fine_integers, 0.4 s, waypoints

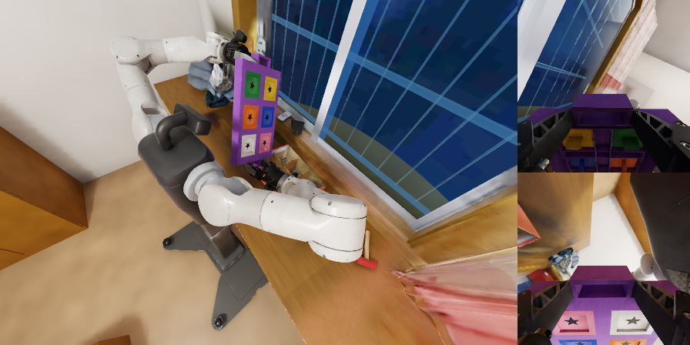R 231 -67 287, -4 100 -8, -86 0 51, 76. L 400 61 579, 5 -100 7, -87 0 50, 76. Camera -110 -435 913, 41 40 -82, 70 -71 0
23141,-6724,28652,-9946,16552,15609,7617,40001,6065,57894,13705,-7483,8731,7602

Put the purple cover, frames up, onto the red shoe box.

23353,-6661,28732,-9840,16553,15581,3558,40430,6415,58642,13697,-7476,8726,8240
